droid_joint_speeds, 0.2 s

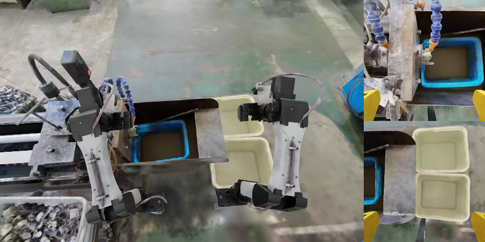R joints -13 76 99 -84 -7 -10, 270 -269 755, 50 2 -87, 0 -100 -2, 94. L joints 13 76 99 -83 7 11, 274 275 754, 50 0 -87, 1 -100 1, 94. Camera -89 32 1397, 47 -2 -88, -7 -100 -1

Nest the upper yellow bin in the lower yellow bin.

[-0.08, -0.05, -0.31, 0.23, -0.02, 0.11, 0.00, 0.00, 0.00, 0.00, 0.00, 0.00, 0.00, 0.00]
